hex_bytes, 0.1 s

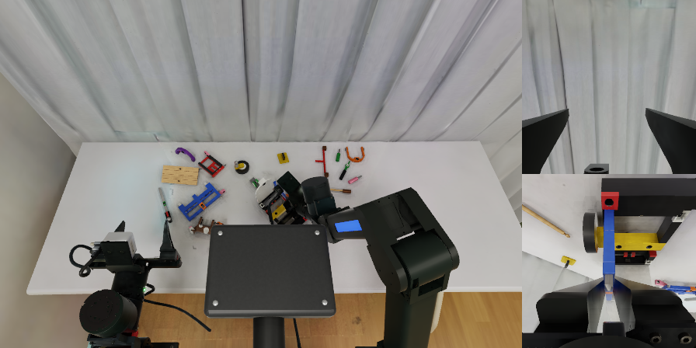R 83 775 396, -36 70 62, -74 18 -64, 8. L -238 579 229, -1 7 100, -100 0 -1, 84. Camera 852, 0 85 52, 100 0 0

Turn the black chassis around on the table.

7CE7FB7BF7E88057F7FFF800800800800800800000
